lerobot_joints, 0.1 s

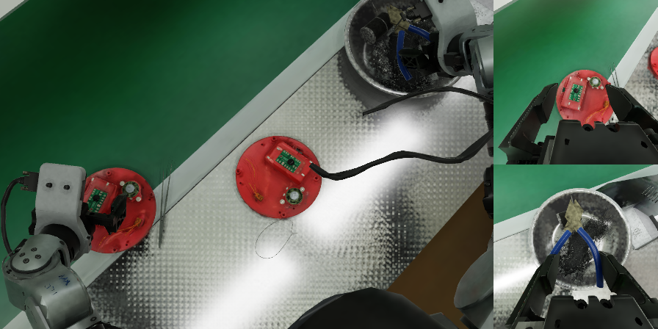R joints -22 -46 -35 16 8 69 35, 243 -437 66, 52 -21 -83, -37 -93 0, 56. L joints -58 16 -9 32 12 40 -51, 401 48 56, 44 -58 -68, -79 -62 2, 74. Camera 126 24 729, 23 -22 -95, -68 -73 0
{"right_j1.pos": -21.5, "right_j2.pos": -46.2, "right_j3.pos": -34.9, "right_j4.pos": 16.2, "right_j5.pos": 7.8, "right_j6.pos": 69.3, "right_j7.pos": 35.3, "right_grip.pos": 68, "left_j1.pos": -57.7, "left_j2.pos": 16.1, "left_j3.pos": -8.7, "left_j4.pos": 32.4, "left_j5.pos": 12.1, "left_j6.pos": 39.9, "left_j7.pos": -51.3, "left_grip.pos": 91}

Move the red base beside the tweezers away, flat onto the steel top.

{"right_j1.pos": -22.2, "right_j2.pos": -46.0, "right_j3.pos": -35.4, "right_j4.pos": 17.7, "right_j5.pos": 7.2, "right_j6.pos": 68.4, "right_j7.pos": 34.2, "right_grip.pos": 18, "left_j1.pos": -58.1, "left_j2.pos": 16.4, "left_j3.pos": -8.1, "left_j4.pos": 33.7, "left_j5.pos": 12.2, "left_j6.pos": 39.3, "left_j7.pos": -50.4, "left_grip.pos": 91}
